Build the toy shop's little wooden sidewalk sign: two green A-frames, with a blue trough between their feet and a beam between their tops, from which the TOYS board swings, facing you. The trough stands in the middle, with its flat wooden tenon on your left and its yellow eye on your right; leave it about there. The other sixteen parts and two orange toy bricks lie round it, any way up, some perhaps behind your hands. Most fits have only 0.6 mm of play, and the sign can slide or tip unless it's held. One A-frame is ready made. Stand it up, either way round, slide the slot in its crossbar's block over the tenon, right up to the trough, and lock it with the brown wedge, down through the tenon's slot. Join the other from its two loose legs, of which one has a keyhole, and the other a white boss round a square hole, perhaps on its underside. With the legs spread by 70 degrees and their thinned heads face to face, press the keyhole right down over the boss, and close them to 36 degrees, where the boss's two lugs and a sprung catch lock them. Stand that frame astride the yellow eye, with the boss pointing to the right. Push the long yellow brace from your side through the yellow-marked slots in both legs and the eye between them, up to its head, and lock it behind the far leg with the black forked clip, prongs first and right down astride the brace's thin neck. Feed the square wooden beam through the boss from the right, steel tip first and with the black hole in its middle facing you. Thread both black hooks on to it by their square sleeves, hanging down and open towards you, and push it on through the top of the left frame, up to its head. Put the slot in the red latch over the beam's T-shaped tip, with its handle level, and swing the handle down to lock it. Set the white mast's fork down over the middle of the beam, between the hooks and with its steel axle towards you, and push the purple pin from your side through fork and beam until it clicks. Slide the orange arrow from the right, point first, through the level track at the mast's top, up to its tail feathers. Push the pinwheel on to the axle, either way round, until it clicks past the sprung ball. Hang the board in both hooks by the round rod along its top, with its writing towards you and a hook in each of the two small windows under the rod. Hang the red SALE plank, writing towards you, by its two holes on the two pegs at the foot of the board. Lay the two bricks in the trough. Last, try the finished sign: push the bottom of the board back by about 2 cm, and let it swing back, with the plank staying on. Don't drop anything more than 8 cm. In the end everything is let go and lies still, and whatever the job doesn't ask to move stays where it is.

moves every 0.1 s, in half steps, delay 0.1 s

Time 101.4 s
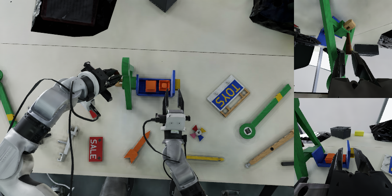C577 R516690296500499600600500500025e538690208 L481681303558565550431507572013e432642243

R505506516
R505506514
R505504514
R506504518
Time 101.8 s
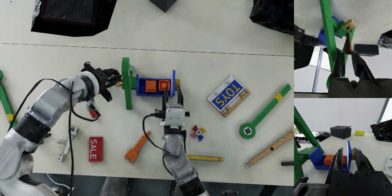C577 R516690299500500600600500500025e538689211 L481681303558565550431507572013e432642243

R506504518
R506504518
R505502512
R505502506
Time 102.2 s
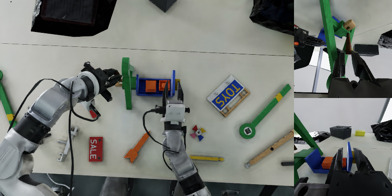C577 R516690302500500600600500500025e537689213 L481681303558565550431507572013e432642243

R504502504
R502502504
R502502502
hold
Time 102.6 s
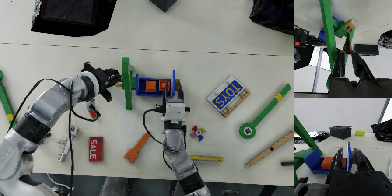C577 R516691302500500600600500500025e537689214 L481681304558565550431507572013e432642243

hold
R502500502498500500475
R502500502500500500475
R500500500500500500487
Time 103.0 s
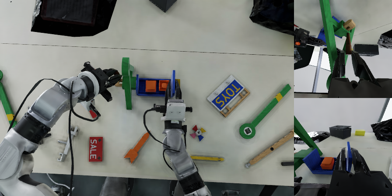C577 R517691302500501600600501500010e537689214 L481681304558565550431506572013e432642243

R498500500500498500494
R498500500500498500494
R498500500500498500494
hold
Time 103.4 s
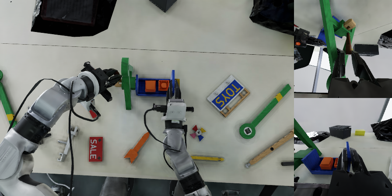C577 R517691302500501600600501500007e537689214 L481681304558565550431506572013e432642243

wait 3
L498504496498500502490
L497506492496502504490
L497506494
L500504496
hold
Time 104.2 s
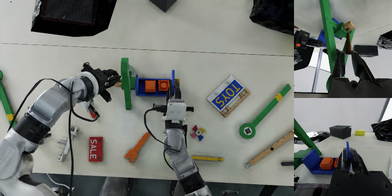C577 R517691302500501600600501500007e538689214 L480682303557566549431506572013e432642243

hold
hold
hold
hold
hold
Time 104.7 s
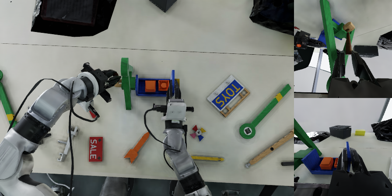C577 R517691302500501600600501500007e538689214 L480682303557567548431506572013e432642243

L502500498
L504502496
L504506496
L502508498
L498510500
L500510500
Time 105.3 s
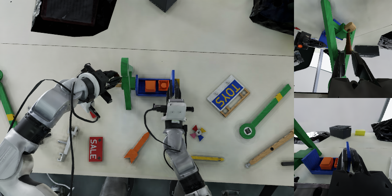C577 R517691302500501600600501500007e538689214 L481682302557566548432506573013e432642243

L500514498
L500516498e500494500
L500518500e500494500
L500520498
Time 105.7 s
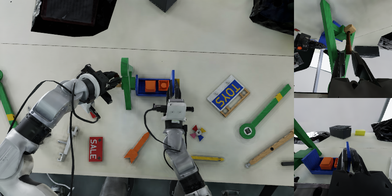C577 R517691302500501600600501500007e538689214 L481684302557566548432505573013e432643243

L500516500
L500512498
L500510498
L500508498
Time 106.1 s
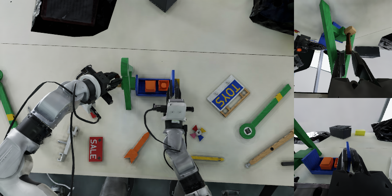C577 R517691302500501600600501500007e538689214 L481685302557566549432505573013e432642243

L500506498
L500506498
L500506498
L500504498
hold
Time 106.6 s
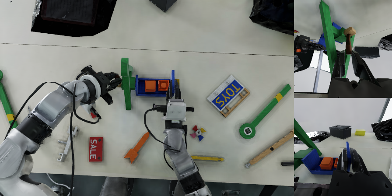C577 R517691302500501600600501500007e538689214 L481686302557566549432505573013e432642243

L502508498
L502514498
L502516498
L500516498
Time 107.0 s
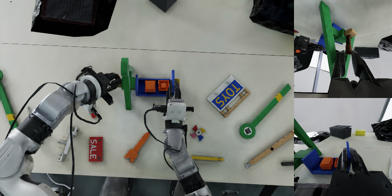C577 R517691302500501600600501500007e538689214 L481687302557566549431506572013e432643243

L500518498
L500516496
L500516496498500502490
L499518494
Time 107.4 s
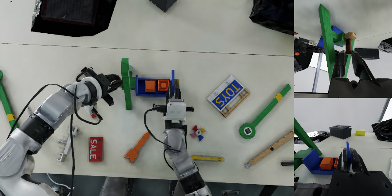C577 R517691302499501600600501501007e538689214 L481689302557566549431506572013e432644244

L497520494496500504490e504492504
L497522492494502505490e504490504
L495520490494500503490
L495518490
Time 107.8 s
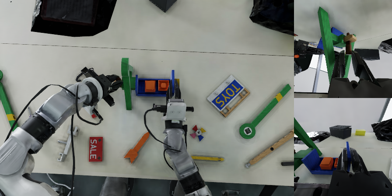C577 R517691302500501600600501500007e538689214 L481691302557566549431505572013e433643244

L495516490494500503490
L495516492494500505490
L495516492494500505490
L497516490494500505490
L497514492
L497514490494502505490
L499510494496502502490
L500506496498500502490
L500504498500500500490
L500502498
L500504498500500502516
L500504498498500502516
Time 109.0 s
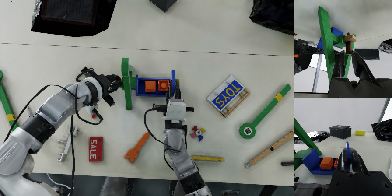C577 R517691302500501600600501500007e538689214 L481691302557566549431506572014e433643244

L500502498500500502513
hold
L500496502
L498496502
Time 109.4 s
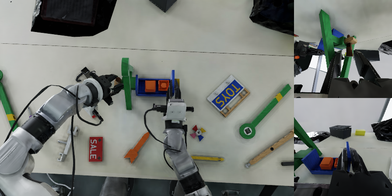C577 R517691302500501600600501500007e538689214 L481692302556567548431506572027e433643244

L498496502
hold
hold
hold
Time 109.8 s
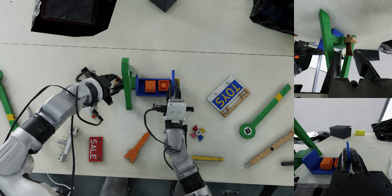C577 R517691302500501600600501500007e538689214 L481691302557567549431506572027e433643244

hold
R500500500500500500514
R500500500500500500511
R500500500500500500508
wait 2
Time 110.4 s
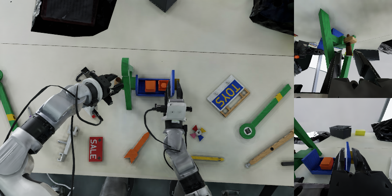C577 R517691302500501600600501500017e538689213 L481691302556567549431506572027e432643243

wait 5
R500488482 L487498487
R499476464 L474496474
R500464458 L467494465
R499458462 L471494462
R517456490 L472494460
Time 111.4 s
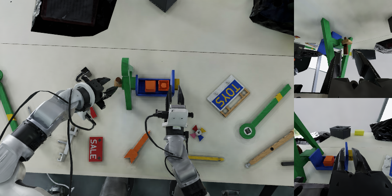C577 R517687297500501600600502500017e539690209 L475690299555567550430504571027e429641239

R533456515 L470496460
R562478517494510501517 L484498473
R585502507488518503517 L497502486
R612522490482530506510 L503506494
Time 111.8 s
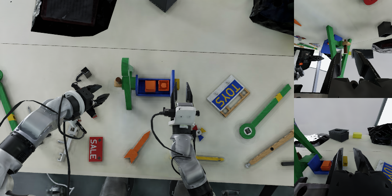C577 R523681298502502600600501498028e541689209 L471689293556566550430505571027e426638234

R631528482478536506500 L500506496
R645530477474544506500 L500506496
R650530475474546506500 L500508496
R652534467473548508500 L500506496
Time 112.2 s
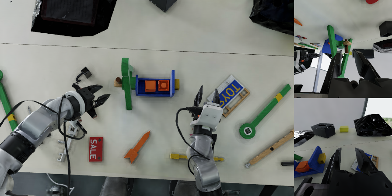C577 R544686296522515596597504477033e544689206 L471689293556566550431505572027e426638234

R653536458471550509500 L500504498
R648534443469550511500
R645532433469550511500
R617532440471544517500
